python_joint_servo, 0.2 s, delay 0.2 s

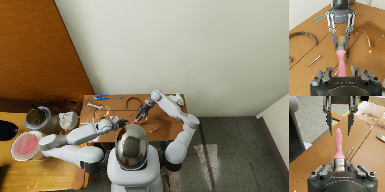R joints -7 59 -40 75 19 0 -86, 411 -15 95, -41 57 -71, 81 58 0, 28. L joints 24 -21 40 -133 -74 41 -14, 364 51 122, 39 -55 -73, -81 -58 0, 46. Camera -175 -31 1391, 54 -3 -84, -3 -100 2
right.servo_j([-0.116, 1.033, -0.694, 1.313, 0.323, 0.000, -1.499])
right.gripper.move(0.028)
left.servo_j([0.420, -0.372, 0.691, -2.320, -1.283, 0.720, -0.246])
left.gripper.move(0.046)

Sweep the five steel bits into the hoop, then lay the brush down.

right.gripper.move(0.000)
left.servo_j([0.389, -0.480, 0.774, -2.255, -1.289, 0.696, -0.337])
left.gripper.move(0.040)
